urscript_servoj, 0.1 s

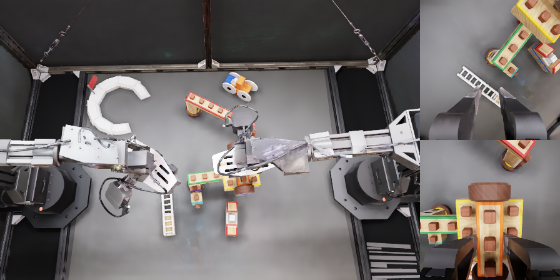R joints 0 8 4 -11 78 87, 27 -79 161, 16 1 -99, 11 -99 0, 31. L joints 0 -8 19 2 66 132, 15 101 191, 3 -24 -97, -70 -70 15, 22. Camera -146 0 925, 31 0 -95, -3 -100 -1
servoj([0.0054, 0.1353, 0.0745, -0.1843, 1.3692, 1.5131]) # right
rq_move(115) # right
servoj([0.0004, -0.1341, 0.3230, 0.0424, 1.1564, 2.3012]) # left
rq_move(155) # left

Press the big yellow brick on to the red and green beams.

rq_move(255) # right
servoj([0.0087, -0.0541, 0.2862, 0.0473, 1.1444, 2.4768]) # left
rq_move(159) # left
